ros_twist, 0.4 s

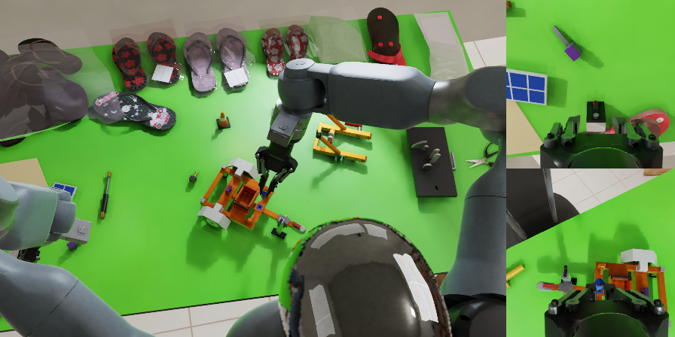R 413 -8 137, -32 29 -90, 57 82 6, 12. L 403 553 63, 12 48 -87, -97 23 0, 47. Camera -38 104 1206, 43 -8 -90, -18 -98 0

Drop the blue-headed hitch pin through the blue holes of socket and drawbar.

right_twist: {linear: {x: 0.002, y: 0.018, z: -0.043}, angular: {x: 0.00, y: 0.17, z: -0.12}}
right_gripper: {position: 0.000}
left_twist: {linear: {x: 0.001, y: -0.004, z: 0.000}, angular: {x: 0.00, y: 0.00, z: 0.01}}
left_gripper: {position: 0.047}
